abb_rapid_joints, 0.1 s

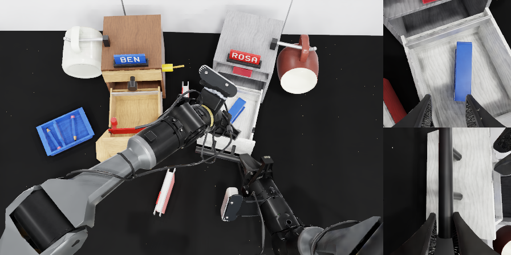R joints 42 99 -16 28 -57 -82, 303 -133 51, 86 30 -40, 46 -13 88, 13. L joints -48 119 -100 14 41 -19, 397 -74 98, 47 -32 -82, -58 -81 -2, 30. Camera 22 -14 884, 40 -1 -92, -2 -100 0
T_ROB_R: MoveAbsJ [42.4,99.3,-16.1,28.3,-57.0,-81.7], vmax, fine, tool0;
T_ROB_R: g_MoveTo 12.9;
T_ROB_L: MoveAbsJ [-48.2,119.4,-99.7,14.2,40.6,-19.1], vmax, fine, tool0;
T_ROB_L: g_MoveTo 30.4;

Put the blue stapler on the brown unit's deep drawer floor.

T_ROB_R: g_MoveTo 0.0;
T_ROB_L: MoveAbsJ [-49.0,121.5,-103.1,13.2,41.0,-17.3], vmax, fine, tool0;
T_ROB_L: g_MoveTo 30.9;
